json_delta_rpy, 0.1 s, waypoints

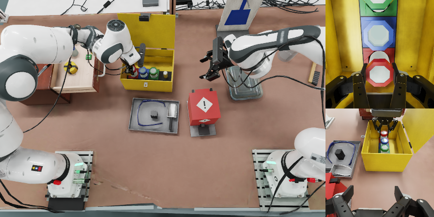R 455 -149 171, 7 70 -71, 99 -10 0, 88. L 527 216 69, 0 -1 -100, -100 10 0, 46. Camera -39 5 1038, 32 4 -95, -1 -100 -5

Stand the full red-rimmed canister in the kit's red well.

{"right": {"rotation": {"roll": -0.7, "pitch": 0.3, "yaw": 0.3}, "grip": 0.99}, "left": {"position": {"x": 1.3, "y": 0.4, "z": -7.7}, "rotation": {"roll": 0.0, "pitch": 0.0, "yaw": 0.1}, "grip": 0.07}}
